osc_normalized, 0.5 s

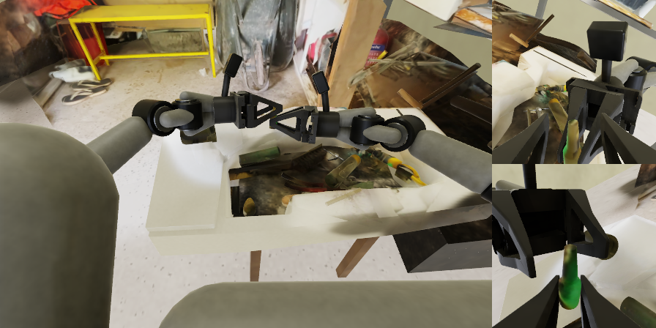R 516 -8 19, 21 97 -9, 88 -23 -41, 16. L 529 -4 50, 20 -98 -8, -89 -22 41, 45. Base. Camera 64 59 352, 69 0 -72, -1 -100 0

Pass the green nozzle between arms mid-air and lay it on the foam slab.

[-0.001, 0.002, 0.000, 0.000, 0.000, 0.000, 0.74, 0.000, -0.003, -0.016, 0.009, 0.004, 0.000, 0.32, 0.000, 0.000, 0.000]
